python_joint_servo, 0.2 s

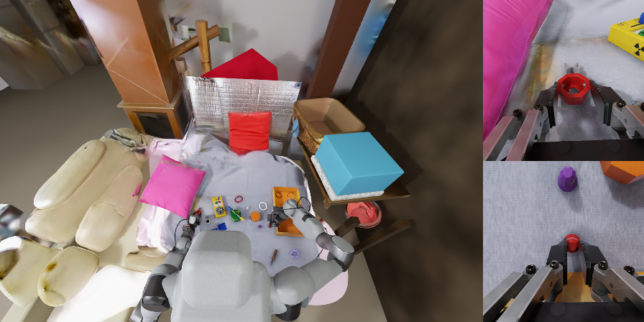R joints -10 36 -48 78 8 -16 -60, 450 -257 26, 0 27 -96, 100 0 0, 16. L joints 74 -67 -20 -84 -22 1 -2, 522 285 13, 90 -6 -43, -7 -100 0, 36. Camera -60 -49 1330, 65 2 -76, 5 -100 2
right.servo_j([-0.176, 0.627, -0.833, 1.368, 0.142, -0.279, -1.040])
right.gripper.move(0.016)
left.servo_j([1.293, -1.176, -0.354, -1.464, -0.385, 0.013, -0.027])
left.gripper.move(0.036)

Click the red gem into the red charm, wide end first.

right.gripper.move(0.000)
left.servo_j([1.324, -1.150, -0.361, -1.595, -0.383, 0.093, -0.043])
left.gripper.move(0.000)
